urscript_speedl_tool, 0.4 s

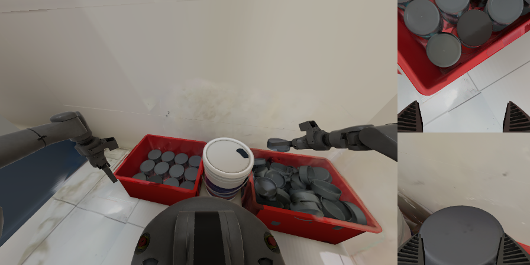R 500 521 545, -16 73 67, 98 4 19, 105. L -488 591 392, 0 100 0, 69 0 -72, 118. Base. Camera 983, -1 62 78, 100 1 0

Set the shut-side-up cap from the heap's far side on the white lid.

speedl(in_tool([0.047, -0.213, -0.025, -0.05, 0.23, -0.02]), a=5) # right
rq_move(44) # right
speedl(in_tool([0.000, 0.000, 0.000, 0.00, 0.00, 0.00]), a=5) # left
rq_move(0) # left
set_base([0.000, 0.000, 0.000])
